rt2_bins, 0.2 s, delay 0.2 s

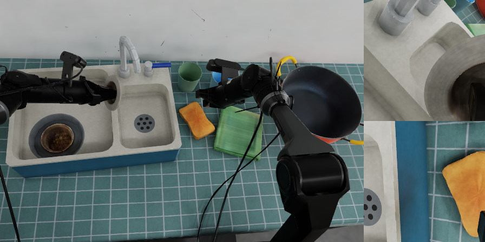R 423 -201 134, 26 32 -91, 6 -95 -31, 0. L 418 68 183, 27 -83 -48, -61 -54 58, 10. Camera 7 -5 866, 43 -15 -89, -6 -99 13

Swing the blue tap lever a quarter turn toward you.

0 139 134 138 142 137 104 255 128 128 128 128 128 128 255
